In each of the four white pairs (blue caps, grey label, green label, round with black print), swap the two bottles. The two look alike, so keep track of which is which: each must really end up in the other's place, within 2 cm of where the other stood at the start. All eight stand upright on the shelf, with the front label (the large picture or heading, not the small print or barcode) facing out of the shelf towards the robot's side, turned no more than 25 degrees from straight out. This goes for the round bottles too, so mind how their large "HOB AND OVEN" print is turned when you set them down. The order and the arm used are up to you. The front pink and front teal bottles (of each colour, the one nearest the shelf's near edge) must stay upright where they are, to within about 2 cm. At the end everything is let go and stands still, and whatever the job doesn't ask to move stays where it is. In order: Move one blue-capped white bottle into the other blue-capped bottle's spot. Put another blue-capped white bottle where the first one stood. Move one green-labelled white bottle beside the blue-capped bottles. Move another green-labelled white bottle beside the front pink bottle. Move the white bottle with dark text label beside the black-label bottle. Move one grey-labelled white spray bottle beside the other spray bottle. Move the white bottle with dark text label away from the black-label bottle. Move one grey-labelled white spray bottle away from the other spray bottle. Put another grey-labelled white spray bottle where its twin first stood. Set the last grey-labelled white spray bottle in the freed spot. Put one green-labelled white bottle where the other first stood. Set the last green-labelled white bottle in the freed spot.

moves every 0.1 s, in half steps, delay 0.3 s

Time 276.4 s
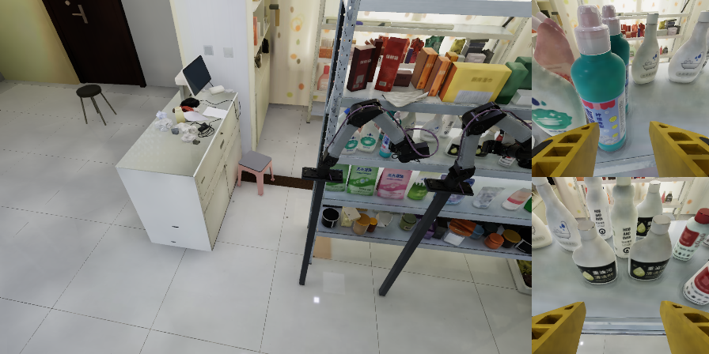C544 R783718533510548587599500489066 L674724551524524594597500476045

R516496489498500509500 L556518542498486515500
R503496495501500510500 L555518551497484518500
R492496500501498510500 L545516553499484519500
R492496500501498510500 L539514553500484521500
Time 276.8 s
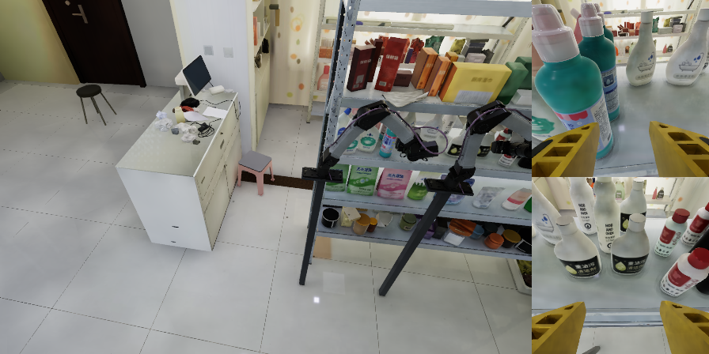C544 R789717530513551585599496487066 L684724554519525595598500480045

R492496502501500510500 L531512547502486520500
R494496502501500510500 L525510543504486520500
R496496501500500508500 L518510539505488524500
R496498501500500506500 L517506537507488523500
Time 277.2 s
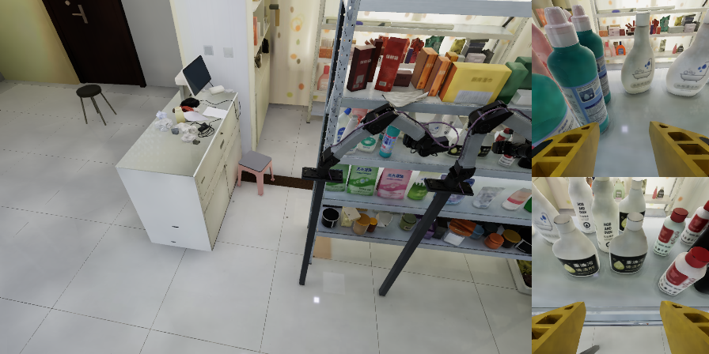C544 R789717530513551585599496488066 L693723563510526596599503489045

R496500501 L515504535509490524500
L515502535511490524500
L518496532512492519500
L521492529511494517500
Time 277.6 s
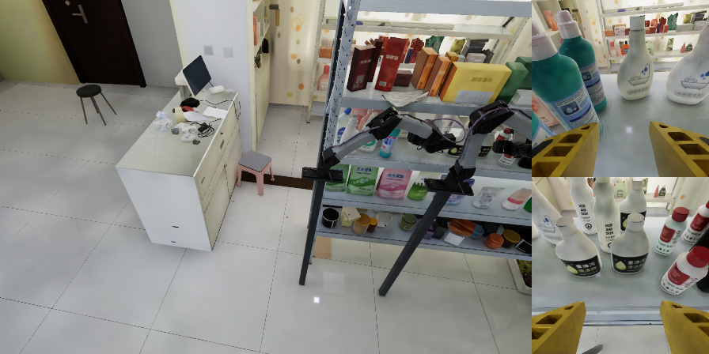C544 R788716530511551585599499488066 L699722568505526596600506494045

L509496522510494518500
L501502518509496516500
L496508514509496516500
L494514514507496517500
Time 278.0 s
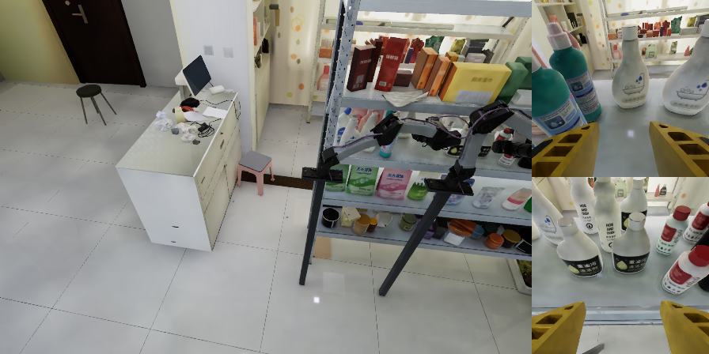C544 R788716530511551585599499488066 L705719571502524597600506496045

L499514517506496513500
L500518521505494511500
L498520521505494511500
L499520523507494508500
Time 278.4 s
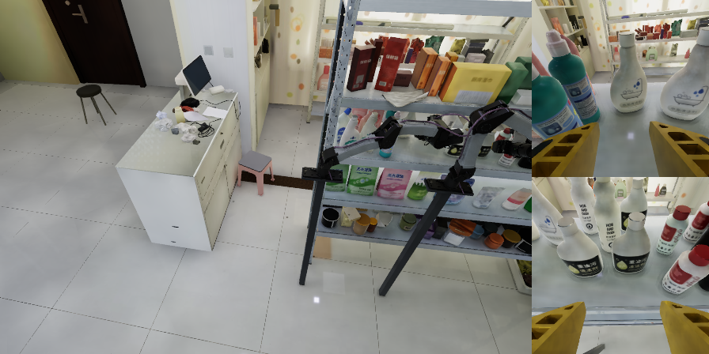C544 R788716530511551585599500487066 L706718572502523597600506497045

L501522523506492507500
L499520519506494507500
L504516513505494503500
L507514510504494499500
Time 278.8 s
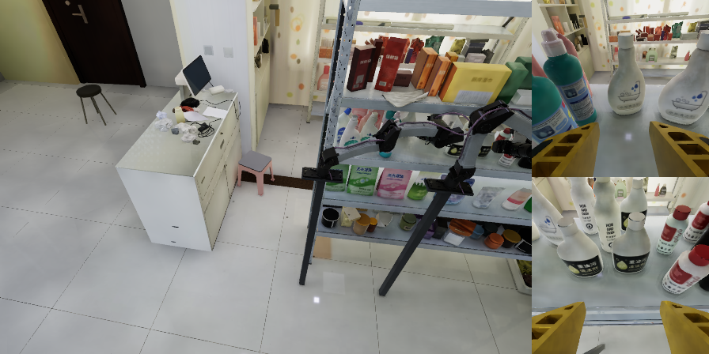C544 R788716530511551585599500487066 L707718574501523597600503498045

L512512507502494493500
L512514507502494491500
L511518507503494495500
L506518507
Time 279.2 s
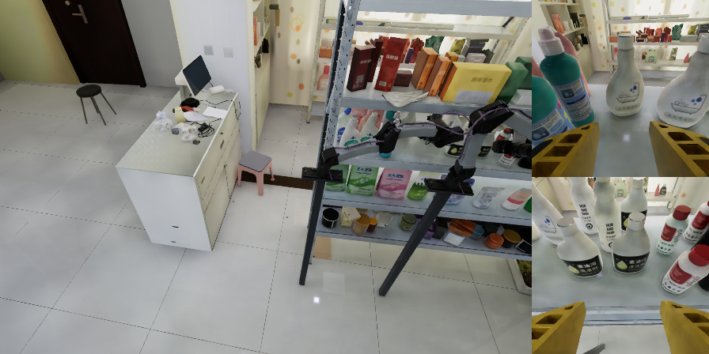C544 R788716530511551585599500487066 L708718575501522597600499499045

L504520507501494504500
L502520508502494506500
L500520506502494506500
L500522506502494506500
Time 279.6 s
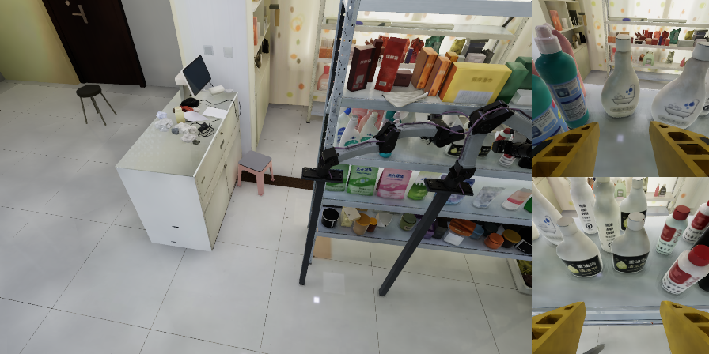C544 R788716530511551585599499487066 L709717575502522598600495499045

L500520506502494506500
L498512507502494506500
L497500505
L499492502
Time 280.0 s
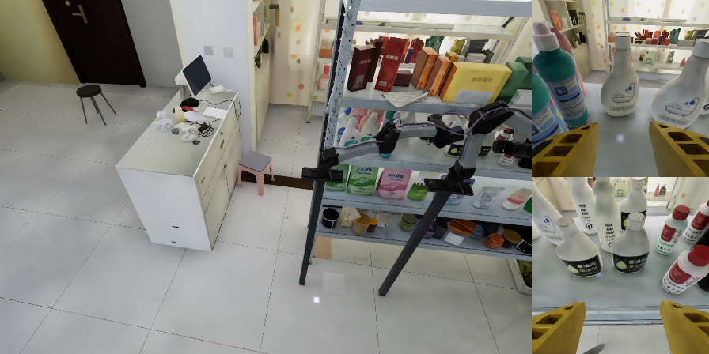C544 R788716530511551585599499487066 L709720575502522598600497499045

L500490500
L499494498
L499496498
hold
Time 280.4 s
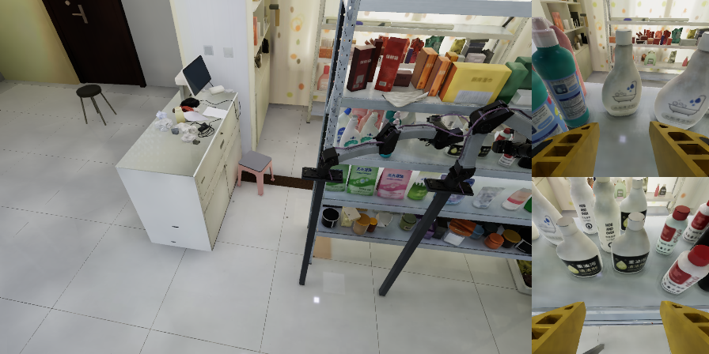C544 R788716530511551585599499487066 L709721576501521598600497500045

hold
hold
hold
hold
hold
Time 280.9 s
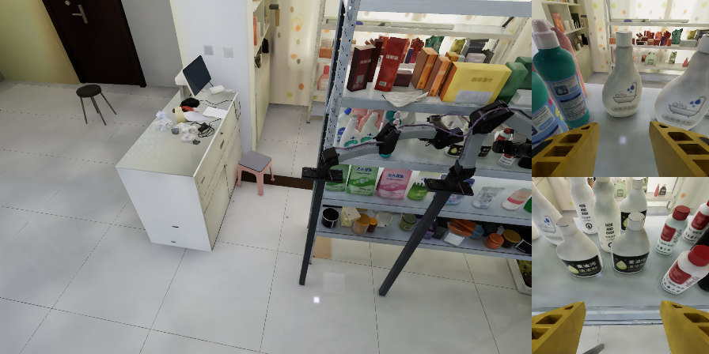C544 R788716530511551585599499487066 L709720576501520598600498500045

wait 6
L485500525498490492500
L471502550497482484500
L470502553497482484500
L471506557495482483500
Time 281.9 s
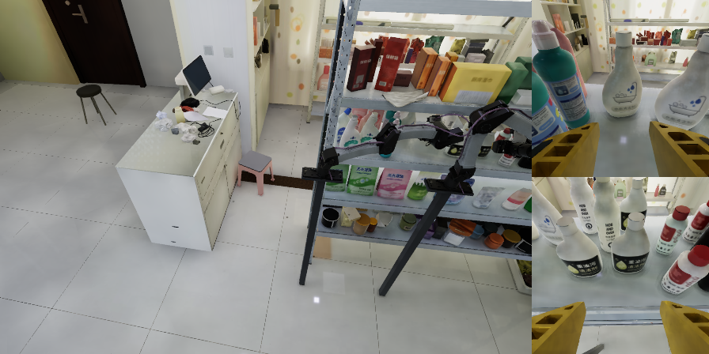C544 R788716530511551585599499487066 L709720576501520598600498500045

L476510551491484484500
L488508529492490486500
L495510526490492486500
L502508527490494486500
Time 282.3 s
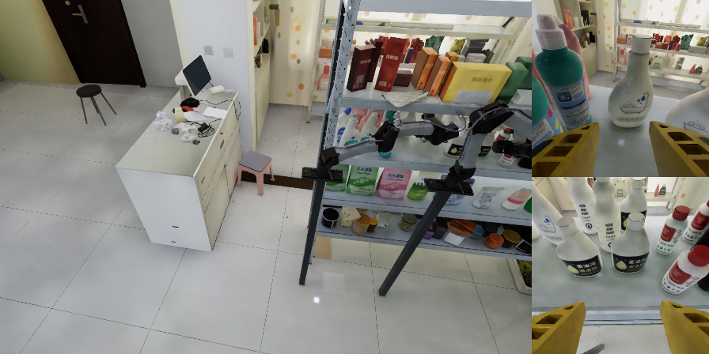C544 R788716530511551585599499487066 L704721586493521598599490509045

L504508528491494484500
L505506524492496486500
L504504520493496490500
L505504515492498494500
